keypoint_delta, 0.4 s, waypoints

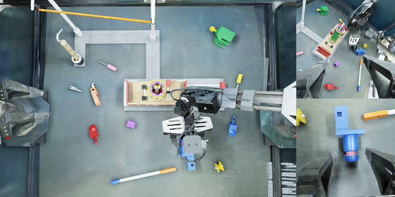R 111 814 -83, 6 74 -67, -100 0 -8, 50. L -243 511 31, 87 45 19, 42 -49 -76, 57. Camera 857, -2 100 8, 100 2 0

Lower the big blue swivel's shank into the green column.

R501526482493501498502499499 L500500500502498496498502503
